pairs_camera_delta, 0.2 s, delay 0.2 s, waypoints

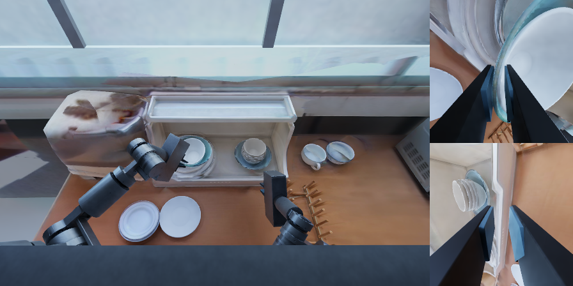R 183 164 749, -5 -6 100, 6 100 6, 17. L -125 76 789, 26 23 94, 49 -87 7, 11. Base. Camera 827, 1 -62 -79

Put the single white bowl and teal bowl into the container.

R: position x=+0 y=+0 z=-1 rotation rx=-0.4 ry=+0.1 rz=+0.0 grip=-2 | L: position x=-14 y=-30 z=+23 rotation rx=+0.4 ry=-3.2 rz=-4.1 grip=-11 | base forward=+0 left=+0 turn_left=+0.0
